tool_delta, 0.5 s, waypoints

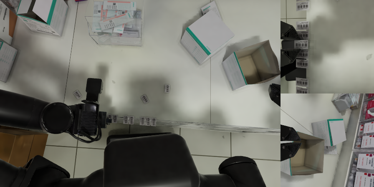R 434 658 133, -37 57 74, 90 1 44, 3. L -151 828 38, 1 100 1, 100 -1 -7, 19. Camera 849, 0 98 18, 100 0 0

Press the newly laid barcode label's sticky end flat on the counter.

R500500500500500500499 L498499504501500500496
